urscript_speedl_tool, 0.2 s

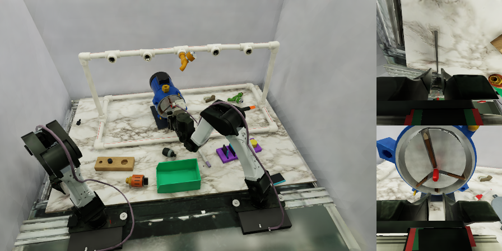R -76 789 876, -34 2 94, 94 0 34, 29. L -485 848 513, 0 100 0, 86 -1 51, 25. Camera 886, 0 70 72, 100 0 0

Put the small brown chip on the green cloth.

speedl(in_tool([0.001, 0.003, 0.002, 0.00, 0.00, 0.00]), a=5) # right
rq_move(173) # right
speedl(in_tool([0.000, 0.000, 0.000, 0.00, 0.00, 0.00]), a=5) # left
rq_move(185) # left
